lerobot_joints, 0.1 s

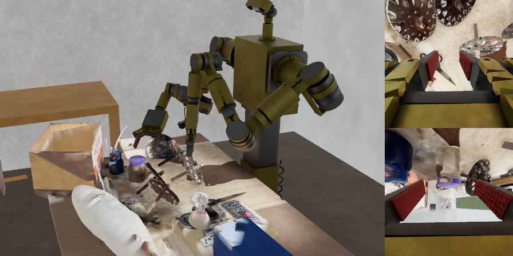R joints -77 79 -143 116 10 -58 10, 531 -67 120, 53 64 -55, -77 64 1, 81. L joints -141 -93 144 -107 -49 128 -56, 412 185 191, 6 -3 -100, -44 -90 0, 38. Camera 953 1671 862, -33 -88 -34, -94 35 0
{"right_j1.pos": -77.0, "right_j2.pos": 79.3, "right_j3.pos": -142.9, "right_j4.pos": 116.3, "right_j5.pos": 9.6, "right_j6.pos": -58.4, "right_j7.pos": 10.4, "right_grip.pos": 98, "left_j1.pos": -141.1, "left_j2.pos": -93.3, "left_j3.pos": 144.4, "left_j4.pos": -107.4, "left_j5.pos": -49.3, "left_j6.pos": 128.4, "left_j7.pos": -55.8, "left_grip.pos": 46}

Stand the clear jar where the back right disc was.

{"right_j1.pos": -75.7, "right_j2.pos": 78.6, "right_j3.pos": -142.9, "right_j4.pos": 119.7, "right_j5.pos": 10.3, "right_j6.pos": -62.0, "right_j7.pos": 11.6, "right_grip.pos": 100, "left_j1.pos": -141.1, "left_j2.pos": -93.3, "left_j3.pos": 144.4, "left_j4.pos": -107.4, "left_j5.pos": -49.3, "left_j6.pos": 128.4, "left_j7.pos": -55.8, "left_grip.pos": 46}
